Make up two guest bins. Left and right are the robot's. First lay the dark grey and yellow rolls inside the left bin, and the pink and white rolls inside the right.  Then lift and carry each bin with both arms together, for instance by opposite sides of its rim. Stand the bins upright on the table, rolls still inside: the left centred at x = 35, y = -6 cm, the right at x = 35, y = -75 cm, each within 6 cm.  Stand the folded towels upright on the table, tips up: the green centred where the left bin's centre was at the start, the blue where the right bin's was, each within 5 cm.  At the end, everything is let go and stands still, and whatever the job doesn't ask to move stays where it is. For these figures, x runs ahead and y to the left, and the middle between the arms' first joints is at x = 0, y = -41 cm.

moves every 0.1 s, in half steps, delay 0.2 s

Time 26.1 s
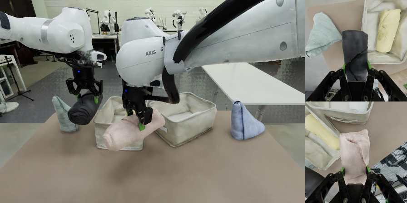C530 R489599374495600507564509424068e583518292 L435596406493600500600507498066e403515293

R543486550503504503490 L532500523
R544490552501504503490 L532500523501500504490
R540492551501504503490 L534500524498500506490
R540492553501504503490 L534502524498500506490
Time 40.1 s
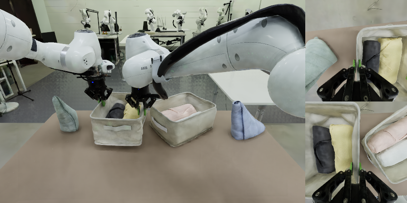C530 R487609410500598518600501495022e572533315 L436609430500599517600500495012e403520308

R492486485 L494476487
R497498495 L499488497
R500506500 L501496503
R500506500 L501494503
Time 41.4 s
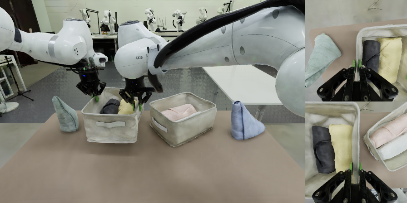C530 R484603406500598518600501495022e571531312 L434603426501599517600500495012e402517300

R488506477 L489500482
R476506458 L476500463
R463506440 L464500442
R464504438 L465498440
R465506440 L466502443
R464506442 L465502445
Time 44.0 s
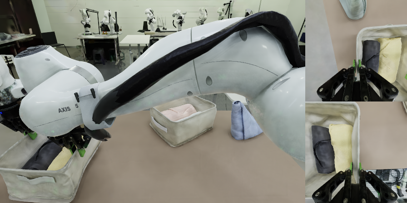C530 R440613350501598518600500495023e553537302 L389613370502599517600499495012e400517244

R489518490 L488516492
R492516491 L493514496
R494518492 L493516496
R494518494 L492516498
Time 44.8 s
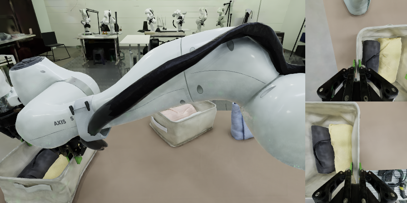C530 R437619348501598517600500495023e550539302 L386619367502599517600499495012e400517244

R499512497500498500526 L497510501499500502526
R497498503501500503517 L496518492497500501517
R501488504502500501508 L496518492497500501508
R501492503 L496516492
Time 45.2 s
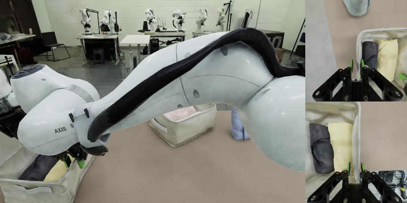C530 R436622347501599517600500495049e550540302 L386618368501598518600500495038e400517245

R499494502 L496516492
R497494503 L496516492
R499494502 L496510494
L497504497
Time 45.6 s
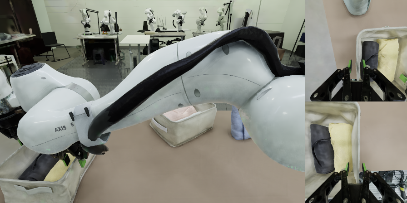C530 R436621347501598517600500495049e550540302 L386620368501598517600499495038e400517245

L499502497
hold
hold
hold
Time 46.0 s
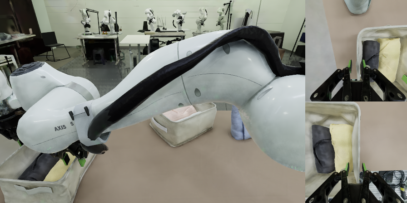C530 R437621347501598518600500495049e550539302 L386620367501599517600500495038e400517244

hold
R500474500 L500480500
R500448500 L500460500
R512426508 L508440502
R523426514498498499500 L518440504500498500500
R543460531497494501500 L534460511500494500500
R553490538497492501500 L544478514500492500500
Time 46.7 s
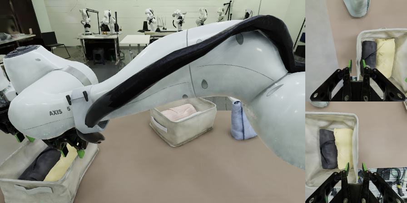C530 R440607350501598518600500496049e554536301 L388609368500598517600500496038e401518242

R560512541497492501500 L553496517500492500500
R555510539499492502500 L556502520499490497500
R553502536500492500500 L558504523501490498500
R557504538500492500500 L556504522500492500500
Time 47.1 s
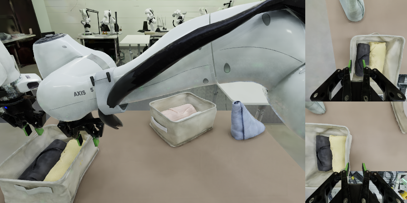C530 R452607359500598518600499502049e562530301 L398608372499599517600500503038e401517244

R557506538497492501500 L558500523500494500500
R557504539499492502500 L560498522499494497500
R555502539499492502500 L558496523501494498500
R553500536499494502500 L556498520500494500500
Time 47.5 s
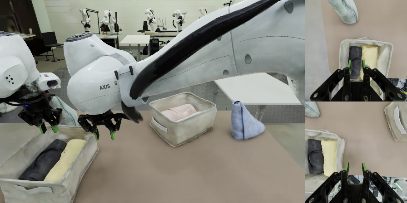C530 R463608366500598518600499507049e568526300 L408608375498599517600500507038e402516248

R555500537497494501500 L558496521500494500500
R557500539499492502500 L558496523
R555500539499492502500 L556494522499494497500
R555500539499494502500 L556494520499492497500
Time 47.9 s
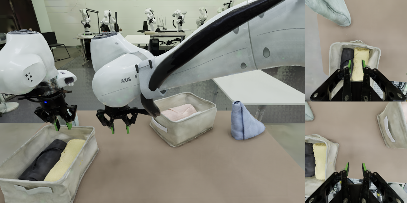C530 R474607375499598517599499512049e574523299 L420608380497598517599501511038e403515254

R555498539499494502500 L556494520500494500500
R555496539499494502500 L558494521500494500500
R557498538500494500500 L556494520500492500500
R555498539500492500500 L556494520498492499500
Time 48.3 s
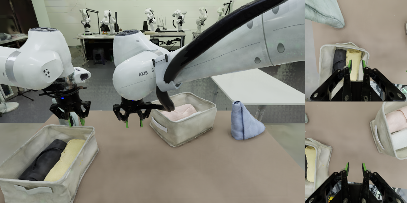C530 R486607383497598517599500516049e579521298 L431606384497598517599500516038e405513260

R552498540499492502500 L556496520500494500500
R554498541499492502500 L556496522500494500500
R557496539499492502500 L554494522500492500500
R555498539499492502500 L556494522497492501500
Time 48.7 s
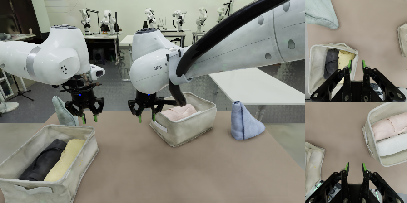C530 R499606392497598517598499521049e582520297 L443606388497598517598500521038e406513267

R553498538499494502500 L556494522499494502500
R554498541500494500500 L556496522500494500500
R553496538500492500500 L555496520500492500500
R555496539499492502500 L555496520498492499500
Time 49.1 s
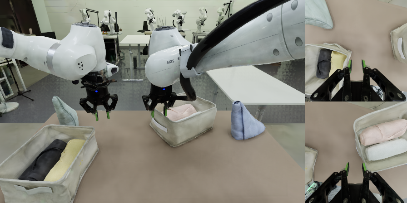C530 R512606402496598517597499526049e586519297 L455605392495598517596500527038e407513277

R554498541499492502500 L558494523500494500500
R554498541499492502500 L556496522500494500500
R552498540499492502500 L556496520499492502500
R552498542499494502500 L556496520497492501500
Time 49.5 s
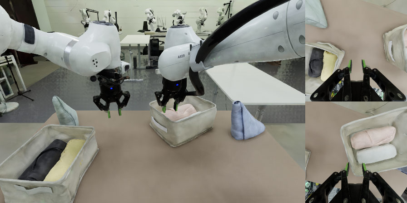C530 R523605409495598517595499531049e588519299 L465604396495598517595499531038e408514285

R553498545498494499500 L556496522500494500500
R551498544498492499500 L556496522500494500500
R551496544499492502500 L557496519500492500500
R553498543499494502500 L558496521497492501500
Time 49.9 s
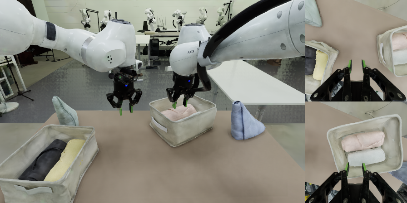C530 R535605417495599516594499535049e590520301 L476603400494598517593500536038e409517296

R553498543499494502500 L556496522500494500500
R551498544499492502500 L556496522500494500500
R551498544499492502500 L555494518500492500500
R553498543500494500500 L555496520497492501500
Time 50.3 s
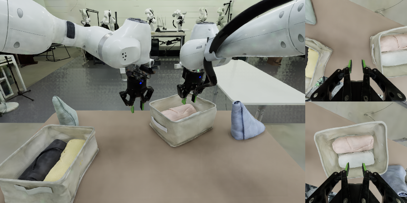C530 R547604426493598516592500540049e591521305 L488603404493598516591499541038e412521306

R552498542498494499500 L552496521499494502500
R553498543497492501500 L546496519500494500500
R550498541499492502500 L539496515
R545500538499494502500 L532496512498496499500
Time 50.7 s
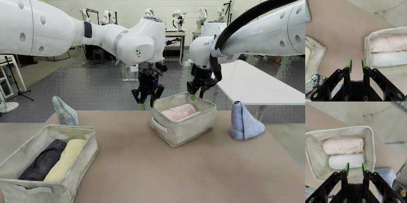C530 R558604434493599515590499544049e593524310 L498602408492598516589500546038e417527314

R520500521 L518500508
R517500518499496502500 L518498508
R519500519 L519498506500498500500
R520500517 L517498506
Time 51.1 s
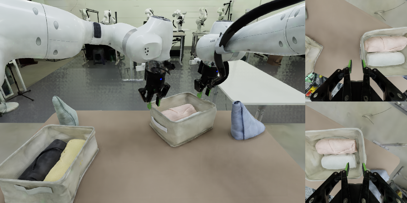C530 R565604440492599515588500547049e594526314 L503602410492599515588500547038e420530318

R513500517500496500500 L513500504
R508500513 L511498506500498500500
R513500513 L513498504
R513502511 L513500504
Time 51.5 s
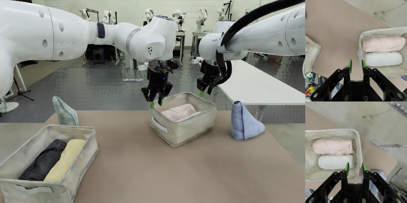C530 R570604443492598515587500548049e595527316 L506602411492599515587500549038e423533320

R507500511499498502500 L511500506
R507500511 L509498505
R509500511499498502500 L511500504500498500500
R510502509 L513500504
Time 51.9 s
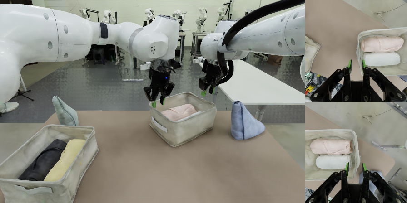C530 R572603444492598515587500549049e596528317 L508602412492599515587500549038e424534321

R503500505 L510500503
L504500501
R497500503
hold
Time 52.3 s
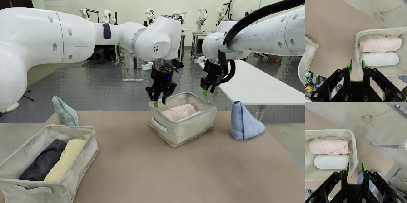C530 R573604445492598515587500549049e596528318 L509602412492599515587500550038e426536322

hold
hold
hold
hold
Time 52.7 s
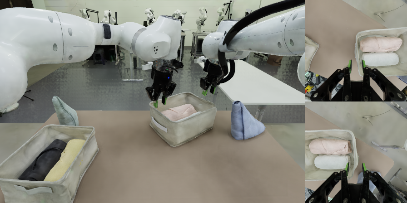C530 R573604446491598515587500550049e596529319 L509602412492599515587500550038e426536322

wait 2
R495516509500494500500 L502518501500496500500
R493532516500492500500 L501534503500492500500
R494544519500494500500 L503546505500494500500
R498542514 L504544506
R499532504 L501534503
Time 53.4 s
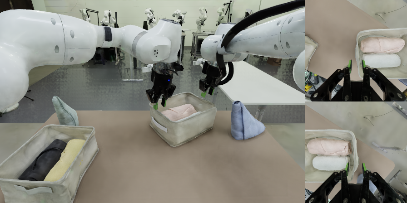C530 R572609448491599514585501553049e596530321 L509607412491599514585500553038e426536323

R500530500 L501532503
R500526500 L501528503
R500522500 L501524503
R500518500 L501520503
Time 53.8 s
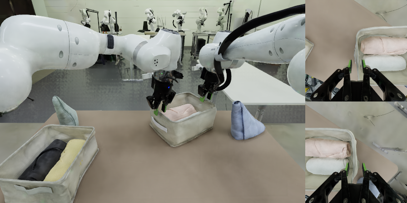C530 R572616448490599514585501553049e595532323 L509613412491599514585500553038e426537324

R500518500 L501518503
R500514500500500500460 L501516503502498501462
R500512500500500500460 L501514503502498501462
R500506500500500500460 L501508503500500500465
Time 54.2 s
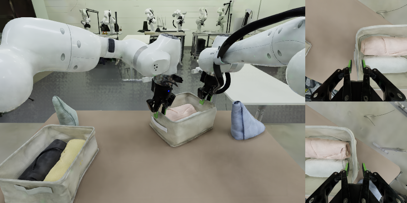C530 R572619448490599514585501553045e595532323 L509617412491599514585500553035e426537324

R500504500503500499465 L501504503500500500475
R500500500503500499475 L501502503500500500484
R502500501503500499482 L499502502500500500490
R503500499500500500482 L499502502500500500490
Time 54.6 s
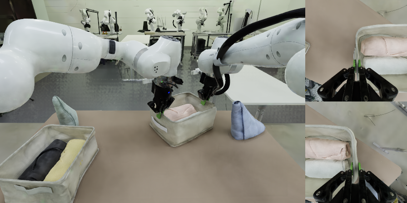C530 R571620449491599514585500553018e595532323 L510618413491599514584500554010e426538324

R503500499500500500482 L499502502500500500490
R504484495 L501484498
R504466493 L499468496
R507446473500502500490 L500446481500502500490
R508438456500504500490 L498438468500506500490
R510442442500506500490 L497442459500508500490
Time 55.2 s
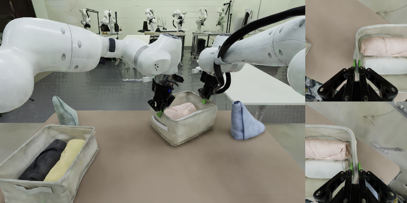C530 R572613446491598515585500552018e596529318 L510611411491599514585500552010e426535322

R509448440500506500490 L497448457500506500490
R507462454500506500490 L497462465500504500490
R505472466 L498472474500504500490
R503488484 L497488489
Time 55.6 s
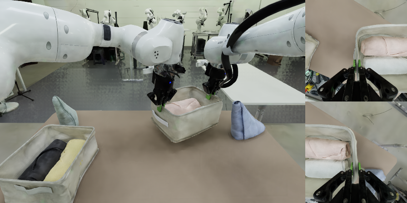C530 R574604436492598515587500549018e597524310 L510602403491598515587500549010e424531317

R502496494 L497496495
hold
L497496501
L497496501
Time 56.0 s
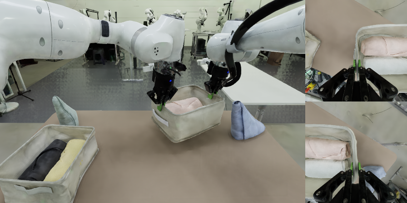C530 R574603434492598515587500549018e597522307 L510601402491599515588500548010e424530315

L497496501
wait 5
R506500477500504500490 L500500481500502500490
R510500451500508500490 L501500465500506500490
R514500431500510500490 L502500448500508500490
R513498428500508500490 L503500446500508500490
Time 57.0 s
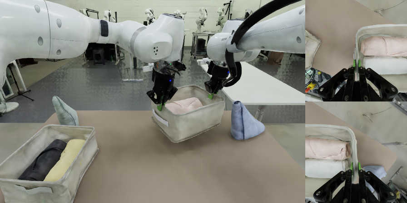C530 R575603430492599515588500547018e598520303 L510600399492599515589500546010e423528313

R513502433500510500490 L502504450500508500490
R514502431502512501490 L503504453502510501490
R517500430502512501490 L505502451502510501490
R519500428502510501490 L508502450500508500490
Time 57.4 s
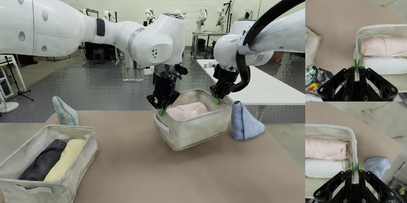C530 R577602415493599515591500542018e599516290 L511600389493599515591500541010e420523307

R520500431500510500490 L509502453500508500490
R522500432500512500490 L511502453500510500490
R524500432501512498490 L515502454500510500490
R527500431503512499490 L517502455499510502490
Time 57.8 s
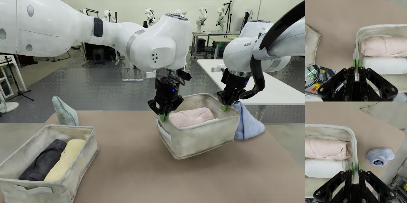C530 R581602401493599515593501536018e601514275 L513600379494599516594500535010e419520301

R530500434503512499490 L521502456499510502490
R534500435503512499490 L524500457500510500490
R537498438501510498490 L528500461500508500490
R539500439501510498490 L531502462500510500490
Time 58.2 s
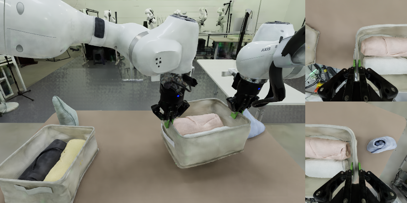C530 R588602386495599516596501528018e602515259 L518600369495599516596500527010e419519297

R544500443501512498490 L536502466500510500490
R548500444501512498490 L539502471502510501490
R552500450501512498490 L546500475502510501490
R554500450500512500490 L547500478501510503490
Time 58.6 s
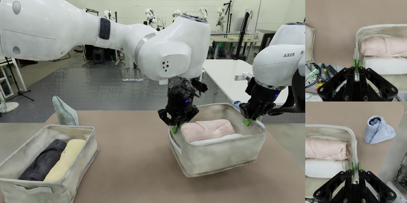C530 R594602375496599516598500522018e603518247 L524600363497599516598500521010e421520297

R554506457500512500490 L549506480499510502490
R555512461501510498490 L550514483499508502490
R552524469503510499490 L548528488500508500490
R550532474503508499490 L547534492501506503490
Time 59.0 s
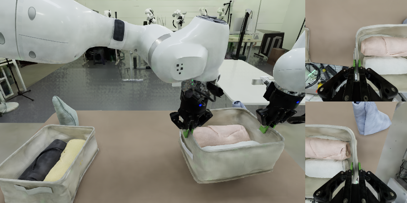C530 R605603366497599516599501515019e603521238 L534601359498599517599500514010e425523300

R547536479503508499490 L544538495501506503490
R545532483501506498490 L541534497500506500490
R528518490 L525520500
R523514493 L520516498
